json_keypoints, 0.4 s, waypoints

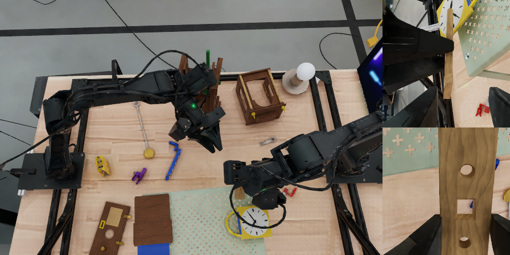R -78 -103 223, 14 46 -88, -7 89 45, 28. L -6 -38 250, -73 -54 -42, 11 51 -85, 30. Camera -287 1 1009, 41 3 -91, -1 -100 -4
{"right": {"points": [-95.0, -157.6, 328.1, -76.6, -123.7, 212.1, -79.8, -81.5, 233.6]}, "left": {"points": [82.4, 26.1, 299.7, -2.9, -25.4, 228.2, -8.5, -50.9, 271.0]}}

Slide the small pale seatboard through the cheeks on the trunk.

{"right": {"points": [-96.2, -144.7, 331.0, -79.0, -95.3, 222.6, -81.8, -77.8, 232.0]}, "left": {"points": [82.4, 26.1, 299.6, -2.9, -25.3, 228.0, -8.6, -51.1, 271.1]}}
